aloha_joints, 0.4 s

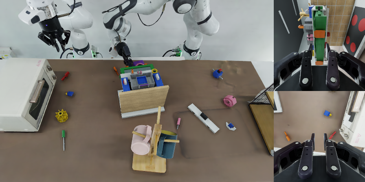R joints 0 -28 4 -121 2 94 -1, 404 -367 345, 0 0 -100, 12 -99 0, 22. L joints -55 31 -40 -115 90 64 -55, 326 -44 167, 93 38 0, 0 0 -100, 34. Camera 1031 -35 884, -58 3 -81, 1 100 2
[-0.964, 0.547, -0.698, -2.003, 1.569, 1.122, -0.956, 0.38, 0.005, -0.483, 0.067, -2.108, 0.034, 1.644, -0.023, 0.24]

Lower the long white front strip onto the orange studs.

[-0.783, 0.159, -0.823, -2.194, 1.395, 1.413, -0.657, 0.38, 0.005, -0.483, 0.067, -2.108, 0.034, 1.644, -0.023, 0.25]
